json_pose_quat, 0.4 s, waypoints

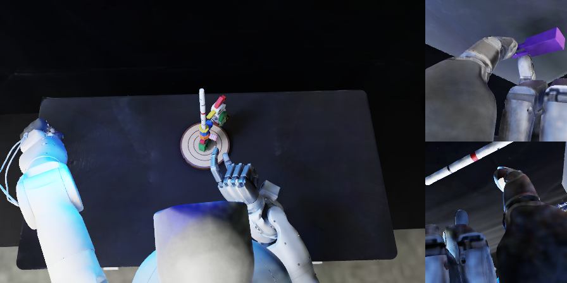R 407 -34 259, 98 21 3, 10 -35 -93, 53, tips -53 -63 203, -51 -128 203, -26 -75 100, -5 -78 94, 13 -85 83. L 565 526 43, 23 -13 -96, 44 90 -2, 10, tips -39 86 192, -40 104 193, -25 76 99, -4 79 94, 15 84 84. Camera 67 -8 1231, 36 0 -93, -1 -100 -1
{"right": {"position": [0.407, -0.034, 0.259], "rotation": [0.465, -0.614, 0.333, -0.545], "gripper": 0.053, "thumb": [-0.053, -0.063, 0.203], "index": [-0.051, -0.128, 0.203], "middle": [-0.026, -0.075, 0.100], "ring": [-0.005, -0.078, 0.094], "little": [0.013, -0.085, 0.083]}, "left": {"position": [0.565, 0.526, 0.043], "rotation": [0.129, 0.222, 0.966, -0.039], "gripper": 0.010, "thumb": [-0.039, 0.086, 0.192], "index": [-0.040, 0.104, 0.193], "middle": [-0.025, 0.076, 0.099], "ring": [-0.004, 0.079, 0.094], "little": [0.015, 0.084, 0.084]}}

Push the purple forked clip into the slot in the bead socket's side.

{"right": {"rotation": [0.464, -0.614, 0.334, -0.545], "gripper": 0.055, "thumb": [-0.052, -0.064, 0.203], "index": [-0.050, -0.127, 0.203]}, "left": {"position": [0.564, 0.521, 0.064], "rotation": [0.137, 0.200, 0.966, -0.095], "gripper": 0.000}}
